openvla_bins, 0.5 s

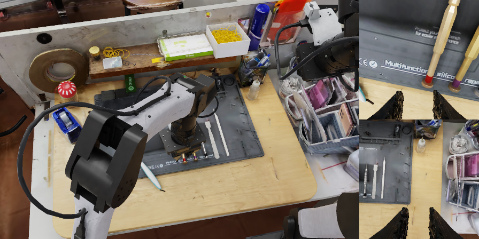R 258 -103 663, -10 8 99, 98 -18 11, 21. L 4 94 850, -4 62 79, 92 -28 26, 30. Camera 813, 0 -54 -84

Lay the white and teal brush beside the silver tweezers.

128 128 128 128 128 128 58 83 141 120 130 113 107 80
